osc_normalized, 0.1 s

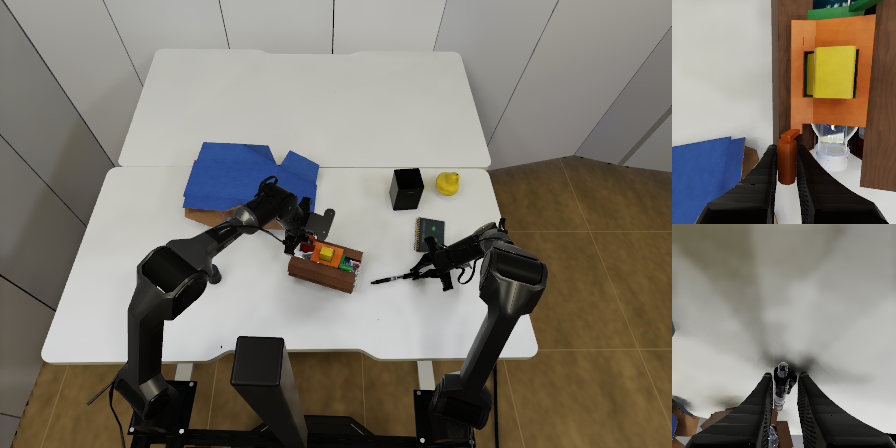R 344 -275 18, -5 63 -78, -94 -30 -18, 15. L 387 19 114, 21 -23 -95, -93 25 -26, 12. Camera -144 -48 997, 54 0 -84, 4 -100 3

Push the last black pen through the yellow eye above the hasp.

[-0.003, 0.014, 0.145, -0.004, -0.009, -0.019, 1.00, 0.000, 0.000, 0.000, 0.000, 0.000, 0.000, 1.00]
